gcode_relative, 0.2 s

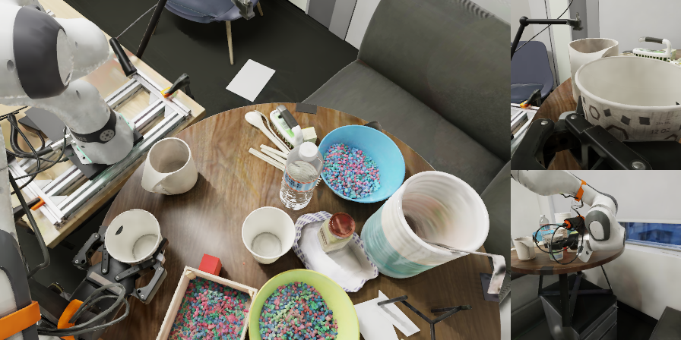R 407 -93 76, -29 95 -11, 96 29 -3, 77. Camera 660 -93 651, -30 34 -89, 74 67 1

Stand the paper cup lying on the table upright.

G91 G1 X0.5 Y-1.7 Z-0.9 A0.0 B0.2 C0.1 S77.5
